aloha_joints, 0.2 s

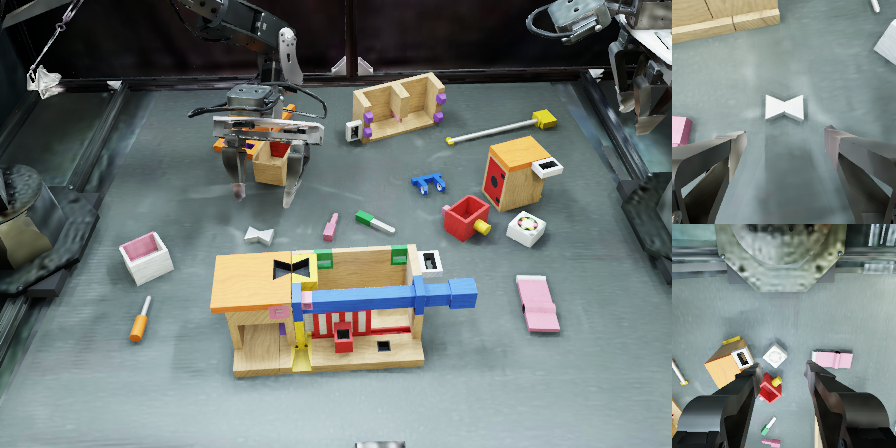R joints -1 -39 38 1 90 0, -3 -311 209, 0 0 -100, -100 0 0, 36. L joints 29 26 14 -33 82 142, 54 129 43, -68 12 -72, 17 98 0, 56. Camera -562 8 586, 72 3 -70, 1 -100 -3
[0.506, 0.453, 0.246, -0.580, 1.424, 2.479, 0.91, -0.016, -0.688, 0.662, 0.015, 1.566, 0.004, 0.58]

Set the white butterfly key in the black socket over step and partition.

[0.498, 0.461, 0.254, -0.591, 1.428, 2.484, 0.93, -0.016, -0.688, 0.662, 0.015, 1.566, 0.004, 0.60]
